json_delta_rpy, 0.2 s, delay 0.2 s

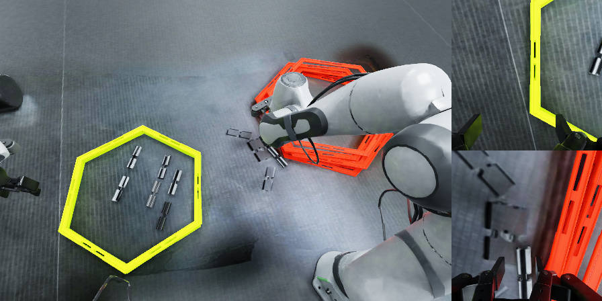R 506 -297 66, -1 0 -100, 23 -97 0, 43. L 545 532 206, 0 0 -100, -30 -95 0, 88. Camera 122 43 925, 43 -16 -89, -35 -94 0

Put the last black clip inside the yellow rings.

{"right": {"position": {"x": -0.4, "y": 0.0, "z": 0.2}, "grip": 0.47}}
